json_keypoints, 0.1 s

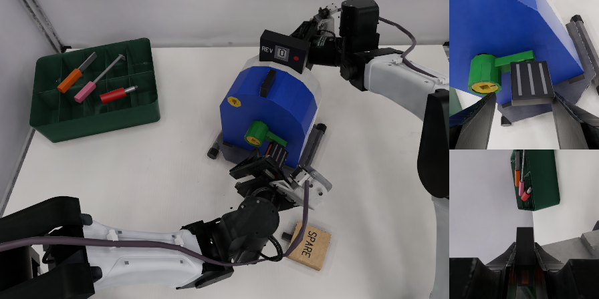R 529 -33 174, 39 88 -26, -10 -24 -97, 16. L 291 -35 143, 92 -37 -14, -38 -71 -60, 58. Camera -3 6 703, 50 7 -86, 4 -100 -5
{"right": {"points": [481.3, -139.0, 205.6, 530.5, -28.9, 191.7, 526.8, -37.5, 156.9]}, "left": {"points": [181.2, 9.9, 160.0, 276.5, -62.6, 120.2, 306.0, -7.3, 166.7]}}

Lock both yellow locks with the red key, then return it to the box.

{"right": {"points": [481.7, -138.6, 202.6, 529.4, -29.7, 182.6, 527.2, -35.4, 160.1]}, "left": {"points": [184.0, 7.3, 156.9, 276.9, -68.0, 116.7, 308.3, -13.5, 162.7]}}
